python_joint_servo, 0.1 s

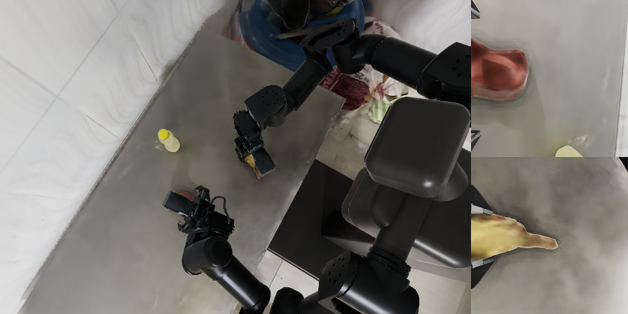R joints -56 -22 87 -96 21 15 80, 351 23 23, -15 8 -98, 53 85 -1, 45. L joints -4 31 1 -113 90 73 64, 436 280 64, 53 4 -85, 8 -100 1, 107. Camera 282 245 1055, 10 -18 -98, -86 -50 0
right.servo_j([-0.980, -0.382, 1.516, -1.674, 0.365, 0.269, 1.394])
right.gripper.move(0.045)
left.servo_j([-0.074, 0.534, 0.011, -1.975, 1.576, 1.269, 1.120])
left.gripper.move(0.107)

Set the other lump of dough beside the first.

right.servo_j([-1.018, -0.422, 1.476, -1.766, 0.341, 0.302, 1.453])
right.gripper.move(0.043)
left.servo_j([-0.071, 0.536, -0.005, -1.961, 1.521, 1.253, 1.070])
